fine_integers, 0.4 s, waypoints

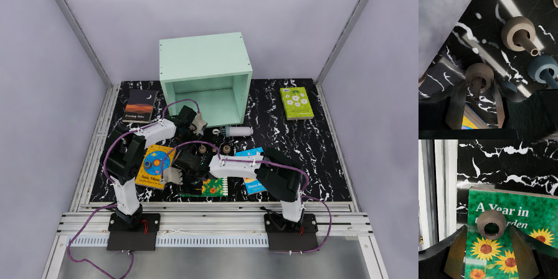R 136 88 40, -7 47 -88, 99 12 -1, 55. L 325 117 26, 23 -22 -95, -66 -75 1, 35. Camera -170 -14 957, 51 3 -86, 1 -100 -2
13605,8813,3965,-18081,-20409,-4462,5475,32478,11733,2623,27900,-10580,4455,3542

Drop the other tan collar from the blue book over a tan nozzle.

13914,9365,3846,-18027,-20198,-4751,2444,33373,11262,2171,27721,-10551,5141,4763
